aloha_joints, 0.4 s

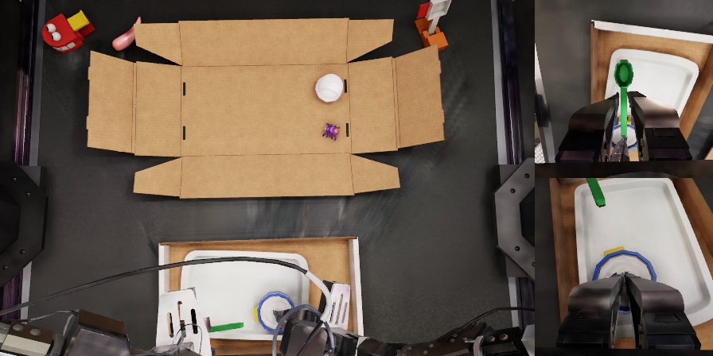R joints 32 21 30 -86 31 119, -150 -14 41, 15 72 -68, 98 -21 0, 0. L joints -24 15 13 0 61 145, -165 103 85, -1 -2 -100, 99 14 -1, 7. Camera -10 5 717, 12 0 -99, 0 -100 0
[-0.425, 0.260, 0.222, -0.001, 1.058, 2.528, 0.10, 0.559, 0.363, 0.525, -1.502, 0.533, 2.076, 0.00]

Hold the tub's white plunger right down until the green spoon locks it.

[-0.430, 0.249, 0.245, -0.004, 1.055, 2.529, 0.00, 0.559, 0.377, 0.530, -1.488, 0.526, 2.068, 0.00]
